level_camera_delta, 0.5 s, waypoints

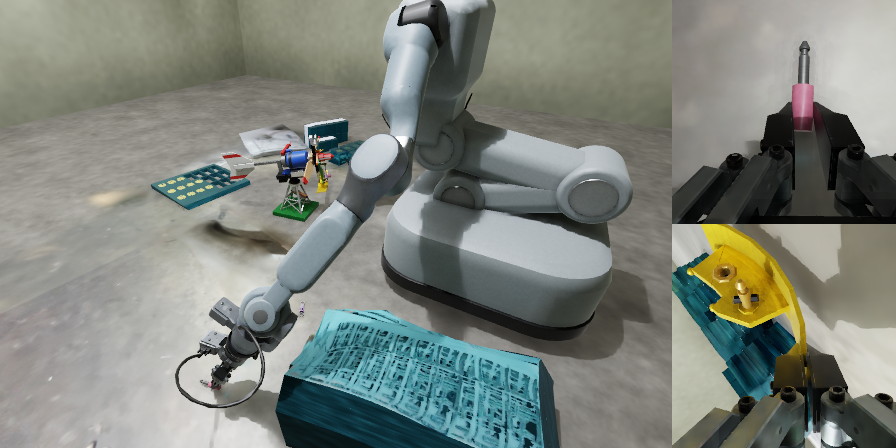R 165 736 1633, 7 43 90, -52 78 -33, 3. L -274 750 475, -49 87 4, 31 13 94, 13. Camera 770, 0 54 84, 100 -1 0

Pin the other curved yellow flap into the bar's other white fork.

R502489502501500500497 L491481498500501502487
